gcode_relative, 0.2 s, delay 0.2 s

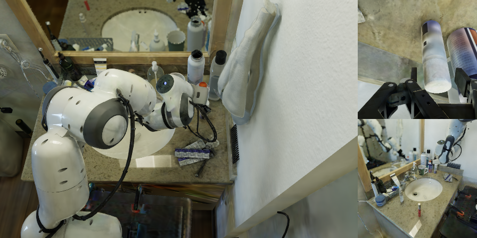R 569 -353 106, 28 -44 -85, 84 54 0, 55. Camera -65 -288 1186, 46 4 -89, 7 -100 -1

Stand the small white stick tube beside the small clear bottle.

G91 G1 X0.0 Y0.0 Z0.0 A0.0 B0.0 C0.0 S55.0
